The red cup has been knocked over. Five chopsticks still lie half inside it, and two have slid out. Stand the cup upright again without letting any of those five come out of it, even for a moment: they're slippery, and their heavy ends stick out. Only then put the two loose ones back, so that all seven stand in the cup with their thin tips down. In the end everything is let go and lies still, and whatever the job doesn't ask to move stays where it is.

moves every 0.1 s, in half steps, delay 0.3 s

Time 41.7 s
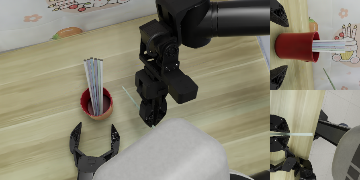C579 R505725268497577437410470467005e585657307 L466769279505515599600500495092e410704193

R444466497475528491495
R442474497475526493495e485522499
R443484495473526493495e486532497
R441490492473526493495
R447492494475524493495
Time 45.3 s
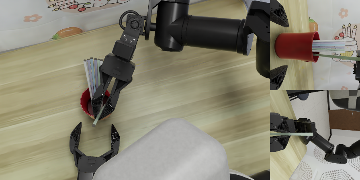C579 R470729273462536415408489536006e569679302 L466769279505515599600500495092e410704193

R501524509500502500523
R501510503501502498523
R500502500502500501520
R500500500502498501508
hold
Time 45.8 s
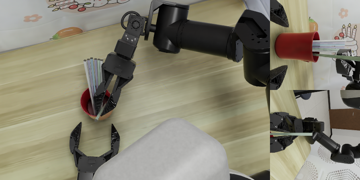C579 R470738276461536415408489537014e564684300 L466769279505515599600500495092e410704193

hold
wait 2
R504492508
R506486513
R512470525
R519458532
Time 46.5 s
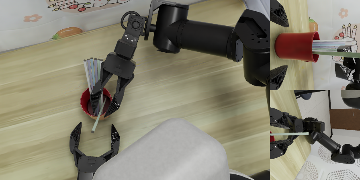C579 R470738277462536415408489537027e564683300 L466769279505515599600500495092e410704193

R520452541
R520452539
R511470523
R502490507e505504498
Re502510494
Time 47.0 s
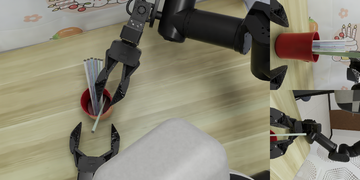C579 R475730284462536415408489537027e567680302 L466769279505515599600500495092e410704193

R499500496
R499500496
R499500496
hold
hold
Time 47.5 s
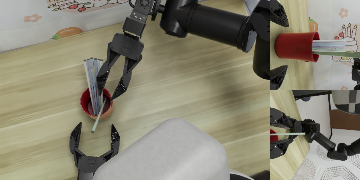C579 R475728286462536415408488537027e569679302 L466769279505515599600500495092e410704193

hold
hold
hold
hold
hold
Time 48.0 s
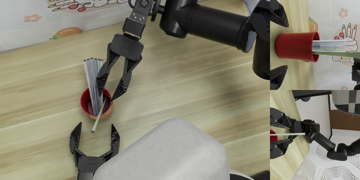C579 R475728286462536415408489537027e569679302 L466769279505515599600500495092e410704193

hold
hold
hold
hold
hold
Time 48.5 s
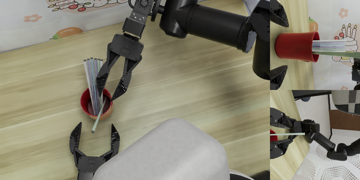C579 R475728286462536415408489537027e569679302 L466769279505515599600500495092e410704193

hold
hold
hold
hold
hold
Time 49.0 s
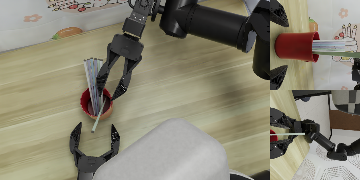C579 R475728286462536415408489537027e569679302 L466769279505515599600500495092e410704193

done
